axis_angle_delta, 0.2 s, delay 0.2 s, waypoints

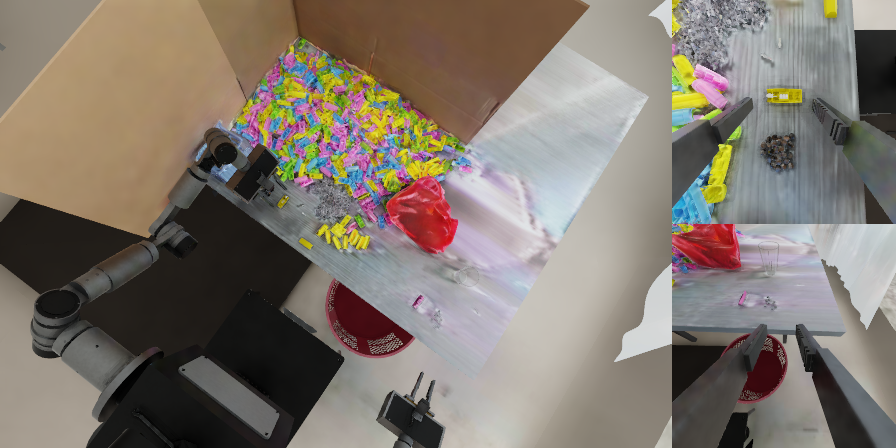R 317 -407 116, 79 -1 -61, 1 -100 3, 31. L 513 272 40, -1 -49 -87, -100 2 0, 62. Camera 391 -46 1232, 13 9 -99, 57 -82 0

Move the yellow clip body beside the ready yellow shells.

right position: 0.0 -0.1 0.0; gripper: 3.0
left position: -0.2 -1.7 -2.1; rotation: 0.89 0.13 -0.44 0.4; gripper: 6.2
